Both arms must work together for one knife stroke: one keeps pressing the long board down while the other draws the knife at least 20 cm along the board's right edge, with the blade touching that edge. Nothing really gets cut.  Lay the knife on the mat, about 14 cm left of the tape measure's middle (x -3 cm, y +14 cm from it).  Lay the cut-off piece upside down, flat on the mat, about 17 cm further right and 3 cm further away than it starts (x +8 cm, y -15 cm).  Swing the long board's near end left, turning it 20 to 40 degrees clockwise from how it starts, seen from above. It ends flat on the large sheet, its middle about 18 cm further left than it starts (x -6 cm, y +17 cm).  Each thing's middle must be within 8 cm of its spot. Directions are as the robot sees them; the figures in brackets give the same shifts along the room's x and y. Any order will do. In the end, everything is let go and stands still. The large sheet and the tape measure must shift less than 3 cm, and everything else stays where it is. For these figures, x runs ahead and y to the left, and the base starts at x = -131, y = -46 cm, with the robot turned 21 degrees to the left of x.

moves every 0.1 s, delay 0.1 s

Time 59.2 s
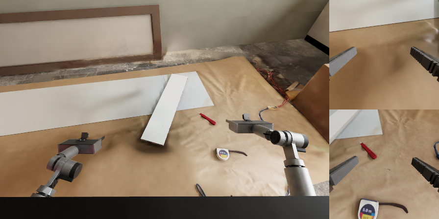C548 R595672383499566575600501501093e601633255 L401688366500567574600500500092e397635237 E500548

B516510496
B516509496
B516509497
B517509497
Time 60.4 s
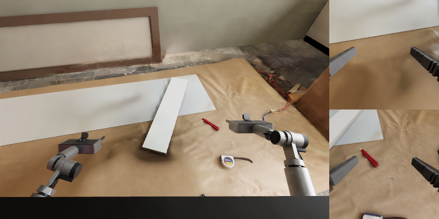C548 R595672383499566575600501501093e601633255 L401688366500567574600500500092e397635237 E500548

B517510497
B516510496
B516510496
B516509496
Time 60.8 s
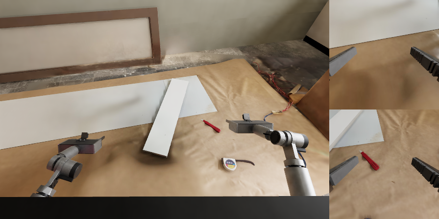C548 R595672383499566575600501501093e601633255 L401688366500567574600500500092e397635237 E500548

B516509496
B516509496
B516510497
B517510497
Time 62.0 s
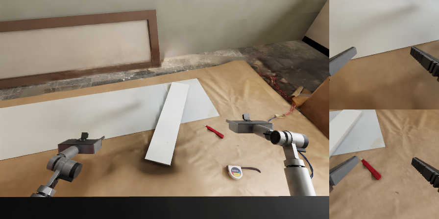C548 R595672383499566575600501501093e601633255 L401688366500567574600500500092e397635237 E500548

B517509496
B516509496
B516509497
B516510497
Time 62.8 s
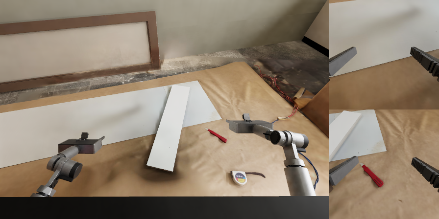C548 R595672383499566575600501501093e601633255 L401688366500567574600500500092e397635237 E500548

B517509496
B517510496
B517510496
B516510496
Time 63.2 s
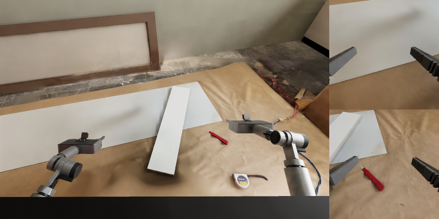C548 R595672383499566575600501501093e601633255 L401688366500567574600500500092e397635237 E500548

B516509497
B516509497
B516509496
B516510496
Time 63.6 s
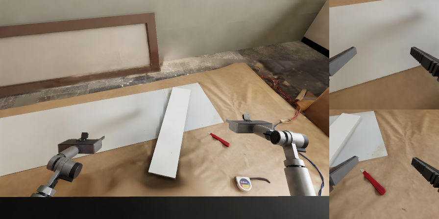C548 R595672383499566575600501501093e601633255 L401688366500567574600500500092e397635237 E500548

B516510496
B516510496
B517509496
B517509496
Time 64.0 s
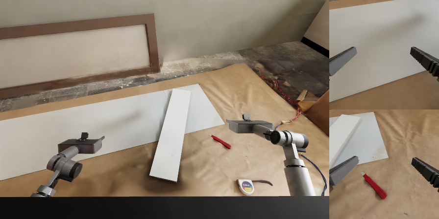C548 R595672383499566575600501501093e601633255 L401688366500567574600500500092e397635237 E500548

B517509496
B516510496
B516510497
B516510497
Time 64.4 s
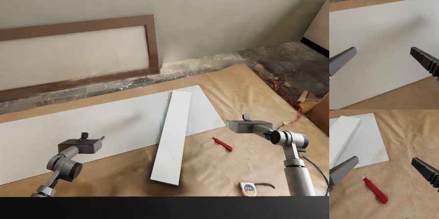C548 R595672383499566575600501501093e601633255 L401688366500567574600500500092e397635237 E500548

B516509496
B516509496
B516509496
B516510496
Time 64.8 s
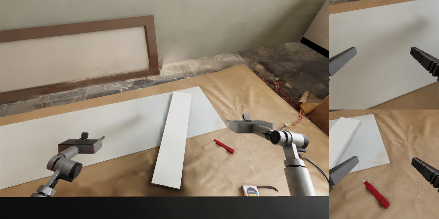C548 R595672383499566575600501501093e601633255 L401688366500567574600500500092e397635237 E500548

B516510496
B517510496
B517509496
B517509496
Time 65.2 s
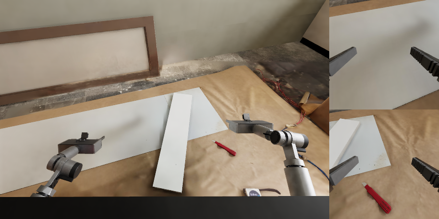C548 R595672383499566575600501501093e601633255 L401688366500567574600500500092e397635237 E500548

B516509496
B516510497
B516510497
B516510496
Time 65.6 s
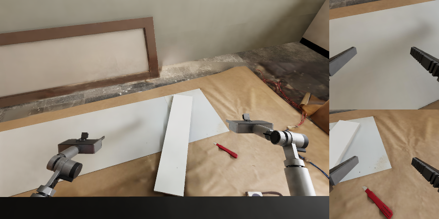C548 R595672383499566575600501501093e601633255 L401688366500567574600500500092e397635237 E500548

B516510496
B516509496
B516509496
B516509496
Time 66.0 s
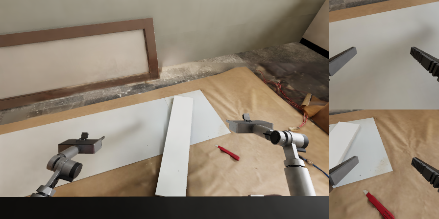C548 R595672383499566575600501501093e600633255 L401688366500567574600500500092e397635237 E500548

B516510496
B517510497
B512507498
B508505499
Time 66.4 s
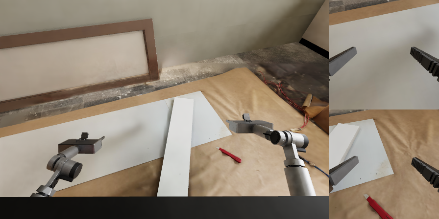C548 R595672383499566575600501501093e601633255 L401688366500567574600500500092e397635236 E500548

hold
hold
hold
hold
R502501493501498500469 L508500497500503500460
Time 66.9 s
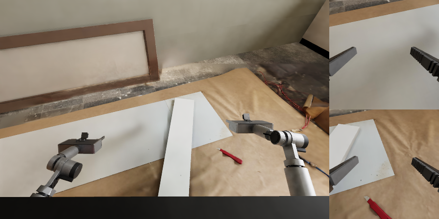C548 R595672383499566575600501501093e602633253 L401688366500567574600500500092e396635236 E500548

R503501486502495499469 L515499494501506499460
R507502472504489498479 L530499488502511499460
R510503461505484498492 L543498482502516499460
R511509451501477497500 L552498479502520498460
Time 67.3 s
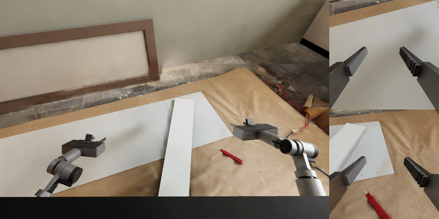C548 R597672372487562577599499517064e614631244 L414687362513565575599499484043e392634234 E500548

R511515444498471495500 L557498478502522498460
R508519450493469494500 L560499479502523499470
R506522459488469493500 L560499481501522500484
R502520470487473494500 L561500483501522500500
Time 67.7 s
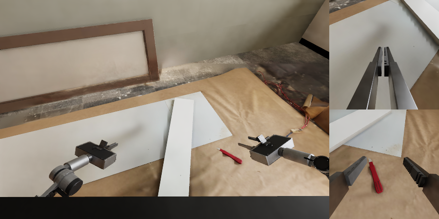C548 R600679353463569562583495555063e634623235 L437687353536563569589498455002e383633234 E500548

R502518481487478494500 L560500486501522500500
R501513488491484495500 L561501487500522501500
R500507493495490497500 L562500488500521502500
R500504497497496499500 L561500492500521502500
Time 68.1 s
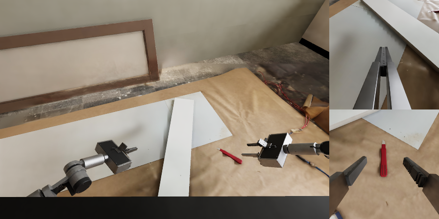C548 R600685345454580538562499578063e640619245 L464687347557563554569499428000e378630249 E500548

L563501493499521502500
L557500496499519502500
L550499497499516502500
L536499498500511502500e530498519
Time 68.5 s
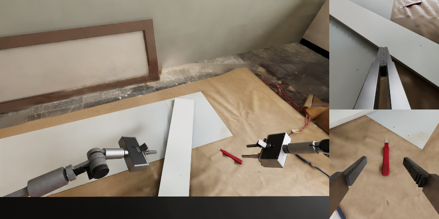C548 R600686344453581535560500580063e640619247 L489688343567566533545500411000e384626269 E500548

L523500499500507501500e526504504
L512501497498503500500
L503500499
hold
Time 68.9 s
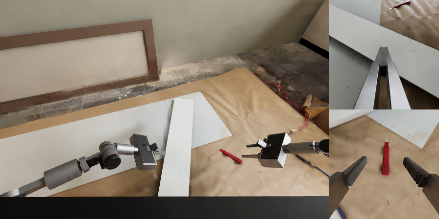C548 R600686344453581535560500580063e640619247 L499688343569567526536500407000e392625275 E500548

hold
hold
R498508502
R495515505
R491527509
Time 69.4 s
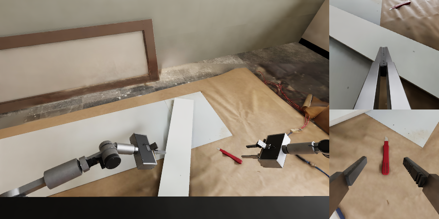C548 R600689345454581535561501579063e637620248 L499688343569567526536499407000e392625275 E500548

R488538511
R486541511
R487540512500501500500
R490533509
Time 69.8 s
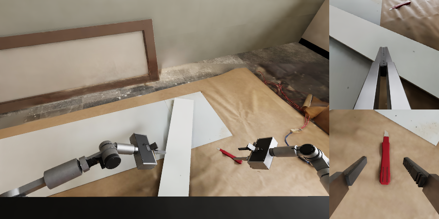C548 R595706350454581535561500579063e630624254 L499688343569567526536499407000e392625275 E500548

R492526506
R494519505
R496514503
R498506502500500500460
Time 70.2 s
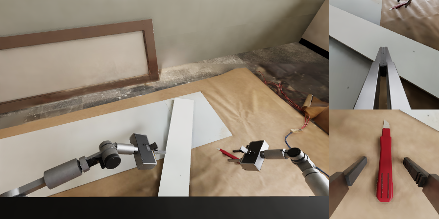C548 R593714351454582535561500579063e624626258 L499688343569567526536499407000e392625275 E500548

R499501501500500500460
R499500500500500500460
R500501500500500500461
R500501500500500500474
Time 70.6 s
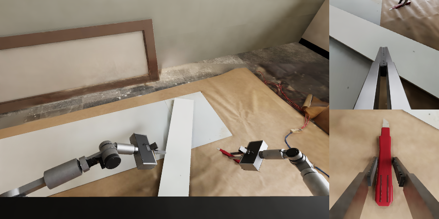C548 R593715352454582535561500579024e623626259 L499688343569567526536499407000e392625275 E500548

R499500500500500500479
R500500500500500500479
R500500500500500500479
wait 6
R500492500
R500483500
R493474504499501499490
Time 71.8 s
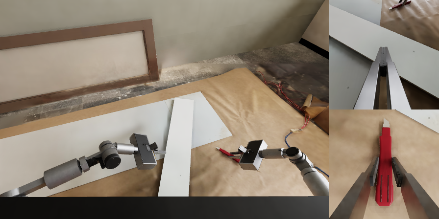C548 R592711352454581535561500579022e624626259 L499688343569567526536499407000e393625274 E500548

R488467509498503497490 Le508507489
R474476518495506494490 L503507502e514508489
R462486526493509492490 L506515502
R452490532493509492490 L510524504
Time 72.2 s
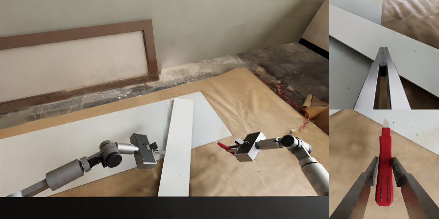C548 R582701359464587533570501572022e620624265 L499691344569567527536500407000e397626274 E500548

R454495533492510491490 L513530507
R460504528495507494490 L512532506
R466512524498503496490 L513529505e529499504
R478515516 L509521502e523500500
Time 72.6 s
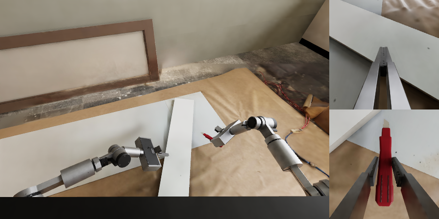C548 R566702370476592529577500564022e606622280 L503703346569568527536500407000e404626276 E500548

R485513511 L506514500
R493506505 L503508498
R498501501 L502501498
L502500498
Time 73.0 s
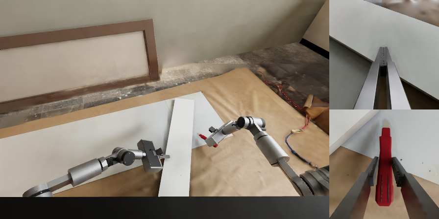C548 R562707373477593529577499563022e600620285 L504709347569568527536500407000e409625277 E500548

L502501498
L502501498
L502500498
L501500498
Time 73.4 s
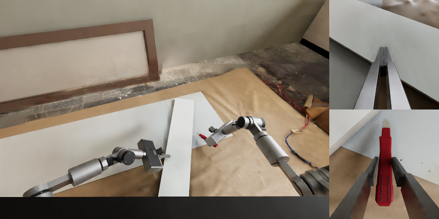C548 R562707373477593529577499563022e599620285 L505708347569567527536500407000e409625277 E500548

hold
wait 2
R494502501 L500502500
R489504502 L500503500
R487503502 L500503500
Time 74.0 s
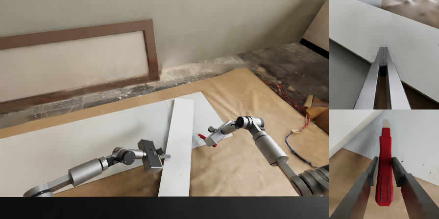C548 R560707373477593529577499564022e598620285 L505708347569567526536500407000e410625277 E500548

R487503502 L500504500
R492502502 L500502500
R497500501
hold
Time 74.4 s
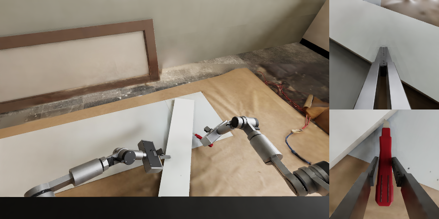C548 R556708374477593529577500564022e595619286 L505709347569567526536499407000e410625277 E500548

hold
R497501497 L500501500
R494501494
R494500483 L500501500
R494500473 L500502500
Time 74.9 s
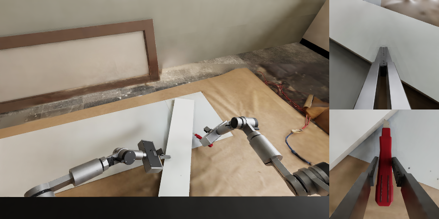C548 R555708373478593530578499563022e596620284 L505709347569567526536499407000e410625277 E500548

R494502467
R494502466
R494502465
R494501467
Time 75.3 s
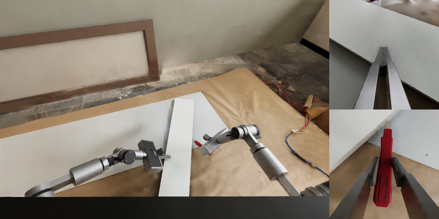C548 R552708358478593530578499563023e600628272 L505709347569567527536499407000e411625277 E500548

R495501467
R494501466
R494501466
R494501466
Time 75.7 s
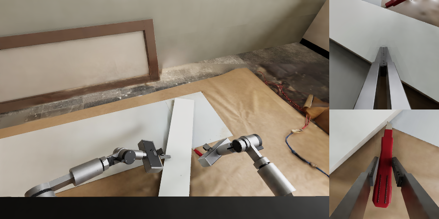C548 R550707345478593530578499563023e602631261 L505709347570567527536499407000e411625277 E500548

R494501466
R494501466
R494501467
R494501466
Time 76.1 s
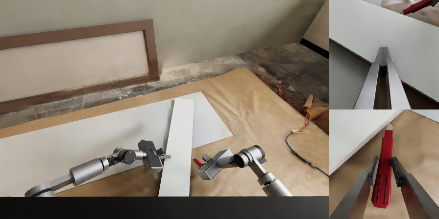C548 R547707331478593530578499563023e604634250 L505709347570567527536499407000e411625278 E500548

R493500466
R493501466
R495501473
R497500480
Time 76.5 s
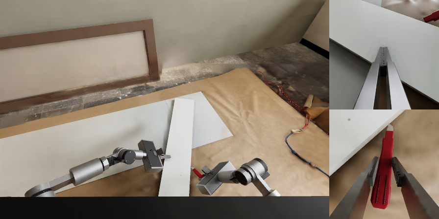C548 R544708317478593529578499563023e605635240 L505709347570567527536499407000e411625278 E500548

R499501489
R499501497
hold
hold
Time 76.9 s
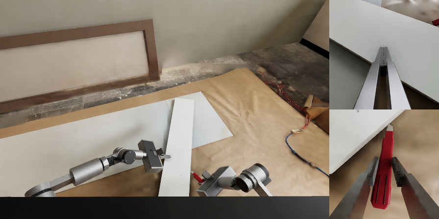C548 R544708313478593529577499563023e607635236 L505709347570567527536499407000e409625277 E500548

R506495499 L496494498
R512490498 L491488496
R523491499 L482477494
R533492501501500501490 L475469490
R545500505502499502490 L467468489
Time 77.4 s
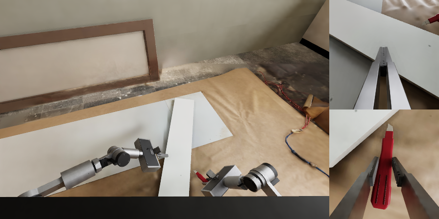C548 R550704313477593529577499564023e612633234 L500701345570566527537499407000e402627273 E500548

R552507507503498503490 L464469489
R557509506503499504490 L455474492500498501500e460500481
R557509505504499503490 L449479493e458497480
R547506493504498503490 L447485495500497501500
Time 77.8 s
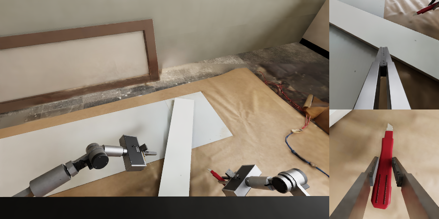C548 R571706315471590533575500567023e628627228 L484688341569567528537500407000e384627266 E500548

R539503481504498504490 L442491497499496502500
R523499463504498504490 L440493496499497502500
R511496450504498504490 L440492497499497501500
R502496447504498504490 L440492497499496502500
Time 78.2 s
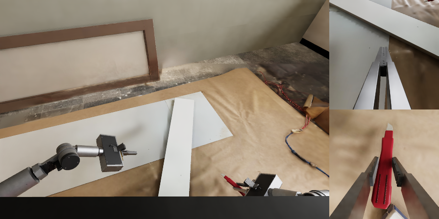C548 R585706302463585538572500569023e642614214 L456683339566569531542500409000e364620258 E500548

R497496446503498503490 L441491497499496502500
R496505458502498502490 L446493497499497501500
R498515471501499502490 L449494498499497501500
R499518484 L465495498
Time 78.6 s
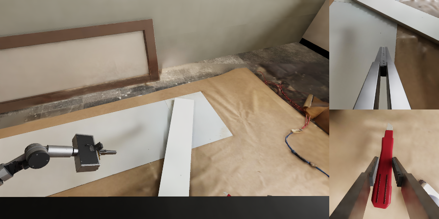C548 R583707285459582540570500572023e646605203 L435679339563570533547500412000e350611254 E500548

R500518494 L478497498
R501516498 L490499500
R499512500 L498501500
R500506500501500500533
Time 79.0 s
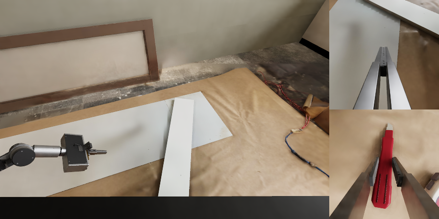C548 R584714282459582540570500572023e646606204 L426678338563570534547500412000e344605252 E500548

R500502500501500500533
R500501500500500500526
R500500500500500500513
hold
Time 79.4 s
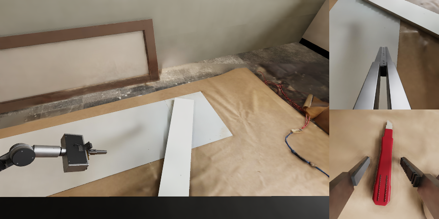C548 R583714282458581541570499572054e646606204 L427678338563570534547500412000e344605252 E500548

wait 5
R500493500
R500485500
R500473500
R500464500
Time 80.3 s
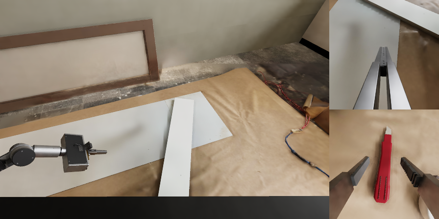C548 R583709283458581541570500571054e647604203 L427678338563570534547500412000e344605252 E500548

R501472499
R502480499
R500491499
hold
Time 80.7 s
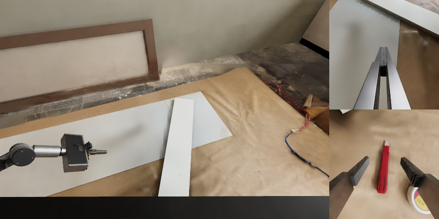C548 R583698283458581541570499572054e649599200 L427678338563570534547500412000e344605252 E500548

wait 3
B500500505
B500500511
B500500516
B500500518
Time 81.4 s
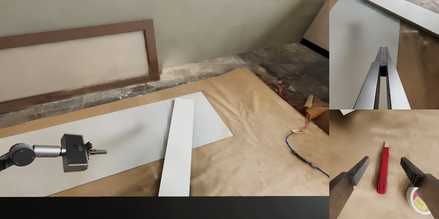C548 R583698283458581541570499572054e649599200 L427678338563570534547500412000e344605252 E500548

B500500519
B500500520
B500500520
B500500520
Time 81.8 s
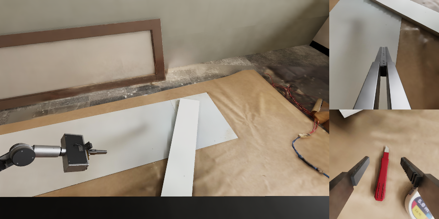C548 R583698283458581541570499572054e649599200 L427678338563570534547500412000e344605252 E500548

B500500520
B500500519
B500500519
B500500519
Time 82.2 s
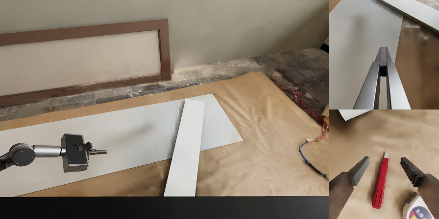C548 R583698283458581541570499572054e649599200 L427678338563570534547500412000e344605252 E500548

B500500520
B500500520
B500500520
B500500520
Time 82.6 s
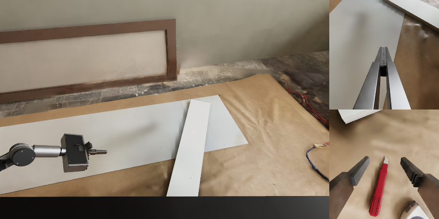C548 R583698283458581541570499572054e649599200 L427678338563570534547500412000e344605252 E500548

B500500520
B500500519
B500500519
B500500519
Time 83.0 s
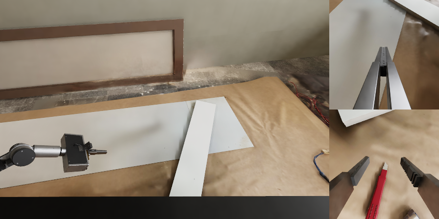C548 R583698283458581541570499572054e649599200 L427678338563570534547500412000e344605252 E500548

B499500520
B499500520
B500500520
B499500520
